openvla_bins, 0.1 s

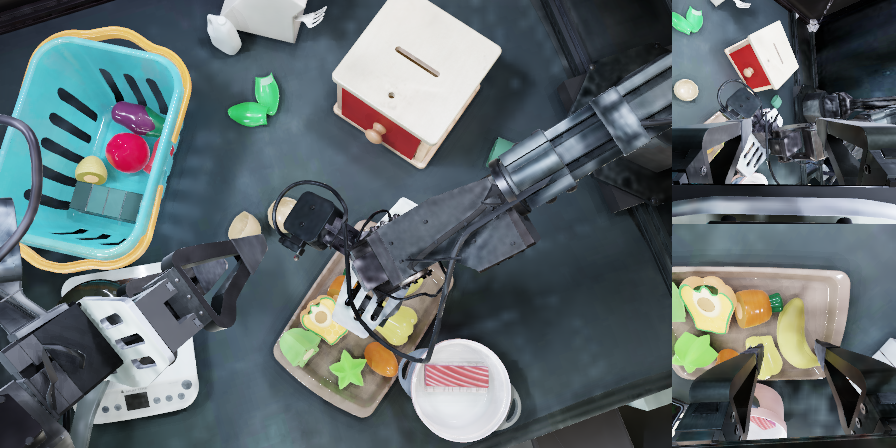R 53 64 652, -1 18 98, 52 -84 16, 48. L -77 25 399, 56 -52 65, 61 -27 -75, 55. Camera 707, 0 -17 -99

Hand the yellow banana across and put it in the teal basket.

128 129 132 128 128 128 195 128 128 128 128 128 128 222
